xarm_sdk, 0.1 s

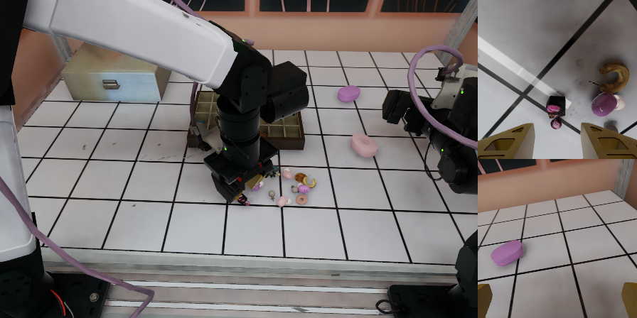R 362 -337 101, 97 -11 -22, -13 -98 -11, 93. L 188 11 38, 3 -3 -100, 67 -74 4, 28. Camera -151 4 468, 69 3 -72, 3 -100 -1
right.set_servo_cartesian([361.7, -337.2, 100.6, -153.9, -75.5, -33.2])
right.set_gripper_position(850)
left.set_servo_cartesian([187.7, 11.4, 38.2, 177.8, 0.0, 41.8])
left.set_gripper_position(252)

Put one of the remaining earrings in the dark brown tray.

right.set_servo_cartesian([361.7, -337.2, 100.6, -153.6, -75.5, -33.4])
left.set_servo_cartesian([187.2, 11.9, 21.9, 179.7, 0.1, 42.3])
left.set_gripper_position(247)
